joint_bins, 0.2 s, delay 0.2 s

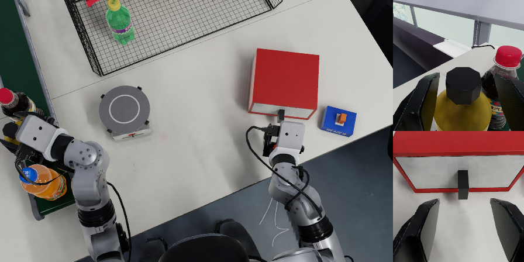R joints -2 -28 -5 -35 57 46 -49, 287 -255 61, 79 -33 -51, -38 -92 1, 49. L joints -48 16 9 -10 -22 51 69, 379 287 220, 58 81 -10, 81 -59 -1, 52. Camera 78 4 941, 28 -7 -96, -25 -97 0

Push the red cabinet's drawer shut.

128 128 128 128 128 128 128 156 128 125 127 124 128 132 132 163
